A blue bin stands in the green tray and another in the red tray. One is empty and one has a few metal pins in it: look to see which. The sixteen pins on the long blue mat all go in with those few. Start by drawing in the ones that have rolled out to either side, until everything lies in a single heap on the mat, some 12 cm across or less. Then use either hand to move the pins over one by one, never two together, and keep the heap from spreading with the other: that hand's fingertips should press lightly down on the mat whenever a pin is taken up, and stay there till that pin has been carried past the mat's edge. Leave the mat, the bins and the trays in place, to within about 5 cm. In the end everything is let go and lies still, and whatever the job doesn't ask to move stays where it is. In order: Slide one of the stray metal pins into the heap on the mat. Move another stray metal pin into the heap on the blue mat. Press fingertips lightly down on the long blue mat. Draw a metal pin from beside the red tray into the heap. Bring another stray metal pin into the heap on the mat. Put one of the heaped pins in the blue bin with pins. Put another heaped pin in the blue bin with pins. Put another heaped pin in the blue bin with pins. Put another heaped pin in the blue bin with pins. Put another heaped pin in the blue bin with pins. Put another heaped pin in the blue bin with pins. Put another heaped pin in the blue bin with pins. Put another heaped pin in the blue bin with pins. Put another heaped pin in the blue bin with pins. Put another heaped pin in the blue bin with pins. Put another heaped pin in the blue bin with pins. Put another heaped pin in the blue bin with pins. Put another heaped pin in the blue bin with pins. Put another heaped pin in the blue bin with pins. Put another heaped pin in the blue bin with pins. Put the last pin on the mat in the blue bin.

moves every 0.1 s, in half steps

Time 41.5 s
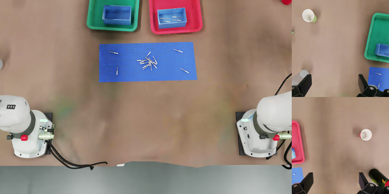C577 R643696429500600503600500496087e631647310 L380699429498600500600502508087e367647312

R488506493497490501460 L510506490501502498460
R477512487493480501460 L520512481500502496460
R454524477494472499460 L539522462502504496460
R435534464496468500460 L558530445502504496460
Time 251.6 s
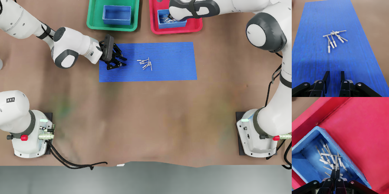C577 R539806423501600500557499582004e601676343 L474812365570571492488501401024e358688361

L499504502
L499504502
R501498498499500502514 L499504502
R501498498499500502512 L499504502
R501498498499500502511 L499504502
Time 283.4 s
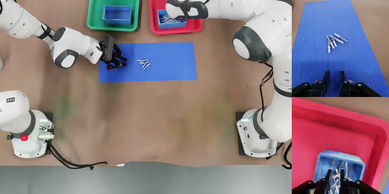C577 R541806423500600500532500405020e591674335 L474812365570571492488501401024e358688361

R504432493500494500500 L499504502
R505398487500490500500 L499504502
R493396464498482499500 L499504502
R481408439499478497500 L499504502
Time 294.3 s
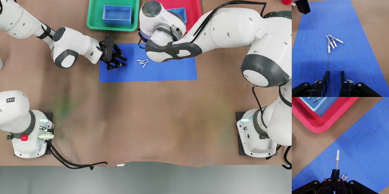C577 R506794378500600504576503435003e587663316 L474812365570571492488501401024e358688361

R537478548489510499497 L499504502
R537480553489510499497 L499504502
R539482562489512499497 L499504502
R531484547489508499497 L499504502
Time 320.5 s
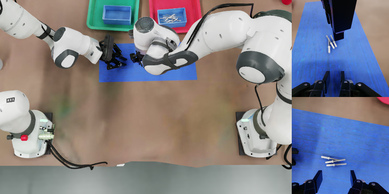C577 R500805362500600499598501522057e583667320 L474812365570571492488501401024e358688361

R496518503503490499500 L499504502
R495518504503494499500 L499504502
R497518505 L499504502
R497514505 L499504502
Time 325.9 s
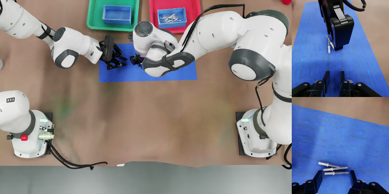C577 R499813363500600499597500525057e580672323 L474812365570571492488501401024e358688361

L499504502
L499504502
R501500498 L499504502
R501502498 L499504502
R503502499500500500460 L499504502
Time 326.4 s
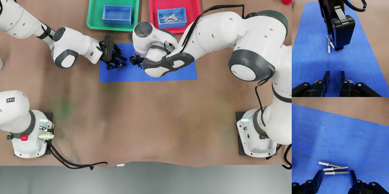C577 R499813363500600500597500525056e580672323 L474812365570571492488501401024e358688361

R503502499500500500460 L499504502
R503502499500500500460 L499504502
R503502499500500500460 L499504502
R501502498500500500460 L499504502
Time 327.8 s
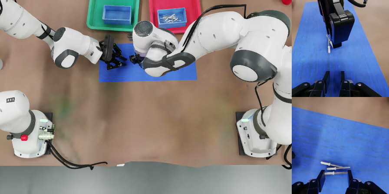C577 R498809364499600501597500526047e581670322 L474812365570571492488501401024e358688361

R533370523 L499504502
R550388541 L499504502
R562418557495498497490 L499504502
R568450563492496498490 L499504502
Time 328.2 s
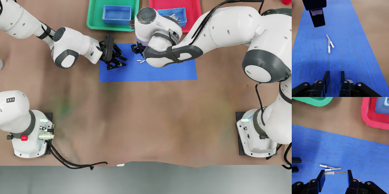C577 R502796372500600504597499524047e587664319 L474812365570571492488501401024e358688361

R566470566492496498490 L499504502
R563478567491496500490 L499504502
R558478569491496500490 L499504502
R555474569491496500490 L499504502
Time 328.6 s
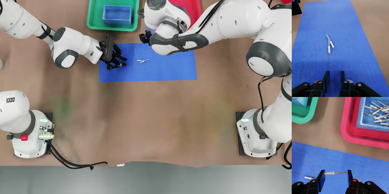C577 R512795384500600503597499524047e591663323 L474812365570571492488501401024e358688361

R551472574493496501490 L499504502
R546470574493496501490 L499504502
R545472575493496501490 L499504502
R544474577491494500490 L499504502
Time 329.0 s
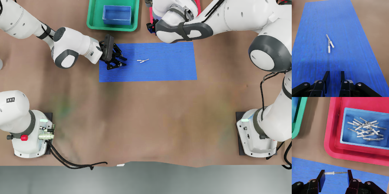C577 R520792396501600504597498524047e594663326 L474812365570571492488501401024e358688361

R543478579491494500490 L499504502
R541486582490496501490 L499504502
R539492583492496502490 L499504502
R539496583492496502490 L499504502
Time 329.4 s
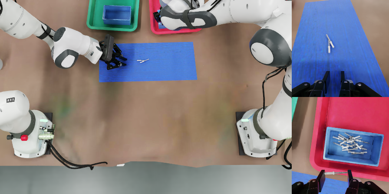C577 R528790409501600504597498523047e597665329 L474812365570571492488501401024e358688361

R536514579492494502490 L499504502
R530526574490494501490 L499504502
R525536566489496503490 L499504502
R513528546489496503490 L499504502
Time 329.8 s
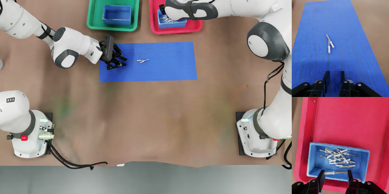C577 R535794419502600504597497524047e597669335 L474812365570571492488501401024e358688361

R501532528491496504490 L499504502
R492532514491496504490 L499504502
R488530505494496503490 L499504502
R488528505494496503490 L499504502
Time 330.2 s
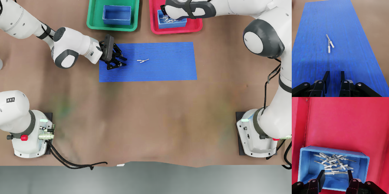C577 R536800421502600502597497524047e597673338 L474812365570571492488501401024e358688361

R487524507495496504490 L499504502
R488518509495496504490 L499504502
R487510511497496505490 L499504502
R488508509497496505490 L499504502
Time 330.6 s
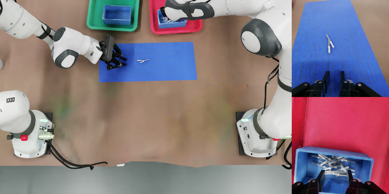C577 R536803421502600501597497524047e596675340 L474812365570571492488501401024e358688361

R490510510497494505490 L499504502
R491512509497494505490 L499504502
R491510509497496505490 L499504502
R491506509497496505490 L499504502
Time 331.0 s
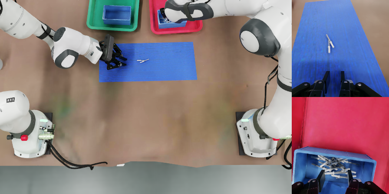C577 R535806421502600501597498524047e596676340 L474812365570571492488501401024e358688361

R492500510496496503490 L499504502
R492496510496496503490 L499504502
R492494510498496504490 L499504502
R492494510496496503490 L499504502
R493496508496496503490 L499504502
R493496508496496503490 L499504502
R493496508496496503490 L499504502
R493494508496496503490 L499504502
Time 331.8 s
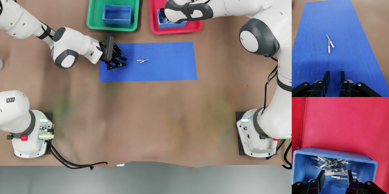C577 R535806421502600501597498524047e595676341 L474812365570571492488501401024e358688361

R493494508496496503490 L499504502
R494496506 L499504502
R495496502 L499504502
R495496502 L499504502
R496496500 L499504502
R496496500 L499504502
R496496500 L499504502
R496496500 L499504502
R496496500 L499504502
R496496500 L499504502
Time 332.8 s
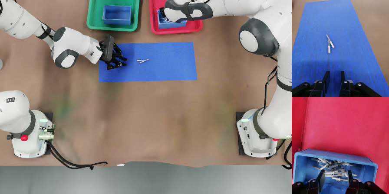C577 R535806422501600502597498525047e595676341 L474812365570571492488501401024e358688361

R496496500 L499504502
R497496501 L499504502
L499504502
L499504502
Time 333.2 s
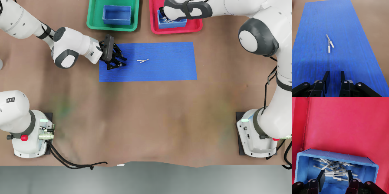C577 R534805422501600501597499526047e595677341 L474812365570571492488501401024e358688361

L499504502
L499504502
L499504502
L499504502
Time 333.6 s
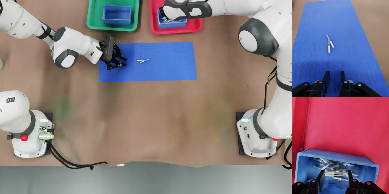C577 R534805422501600500597499526047e595677341 L474812365570571492488501401024e358688361

L499504502
R501500498500500500514 L499504502
R501500498500500500507 L499504502
R499500497500500500507 L499504502
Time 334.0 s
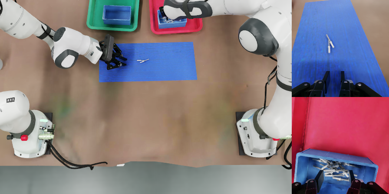C577 R534805422501600500597499526053e595677341 L474812365570571492488501401024e358688361

L499504502
L499504502
L499504502
L499504502
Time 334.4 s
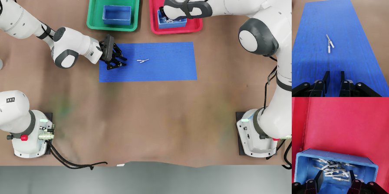C577 R534805422501600500597499526054e595677341 L474812365570571492488501401024e358688361

L499504502
L499504502
L499504502
L499504502
R501492498 L499504502
R501482498 L499504502
R502460496 L497504501
R503438495 L497504501
R501416487500518500500 L499504502
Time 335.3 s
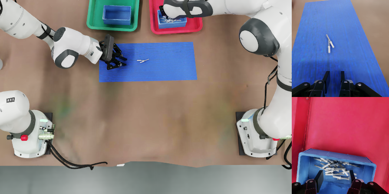C577 R534802423501600500597499525054e596676340 L474812365570571492488501401024e358688361

R500400479499534502500 L499504502
R489410457502548501462 L499504502
R481428435500554500462 L499504502
R472458414501556498465 L499504502
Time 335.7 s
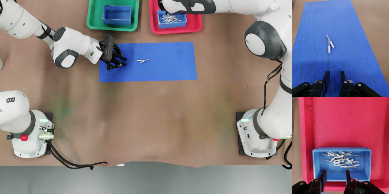C577 R531791419499600499600501506035e596670335 L474812365570571492488501401024e358688361

R470480401502558496476 L499504502
R472494402502560496486 L499504502
R473498405504560497500 L499504502
R471500411504562500500 L497504501
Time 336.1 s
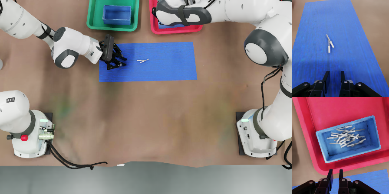C577 R523791405500600498598499480016e594667329 L474812365570571492488501401024e358688361

R472502414504562500500 L497504501
R473502417504562500500 L497504501
R472504418504560500500 L499504502
R470504417506560501500 L499504502
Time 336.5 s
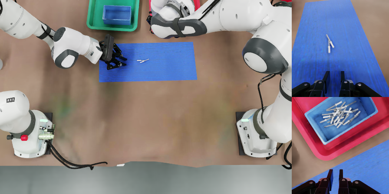C577 R516793393501600497589498454016e590665324 L474812365570571492488501401024e358688361

R468504418506562501500 L499504502
R469502416506562501500 L497504501
R469502416504562500500 L497504501
R469504419504562500500 L499504502
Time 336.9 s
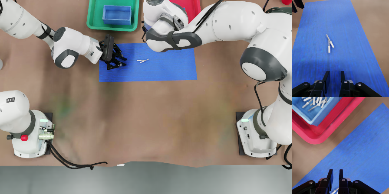C577 R509795381501600498572498431016e587664319 L474812365570571492488501401024e358688361

R468506421504562500500 L499504502
R474524431506560501500 L497504501
R481538444505558503500 L497504501
R492536466505544503500 L497504501
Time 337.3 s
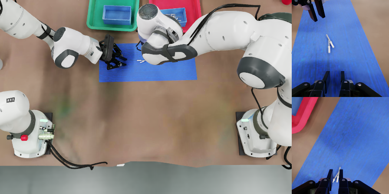C577 R504798370501600498552498415016e584664315 L474812365570571492488501401024e358688361

R500544484505538503500 L497504501
R503546499504534502500 L497504501
R503546504504530502500 L499504502
R503542504504522502500 L499504502
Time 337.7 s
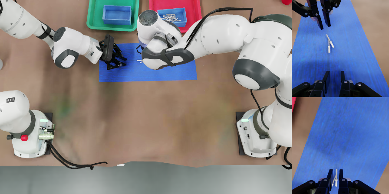C577 R504805368501600498540497408016e581666315 L474812365570571492488501401024e358688361

R500536504505514503500 L497504501
R498524504505510503500 L497504501
R496518503505508503500 L497504501
R496514503504508502500 L497504501
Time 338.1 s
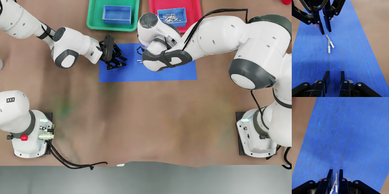C577 R504809368501600498538498407016e579668316 L474812365570571492488501401024e358688361

R496514503504508502500 L497504501
R497514505504506502500 L497504501
R495514504505506503500 L497504501
R494514506505506503500 L497504501
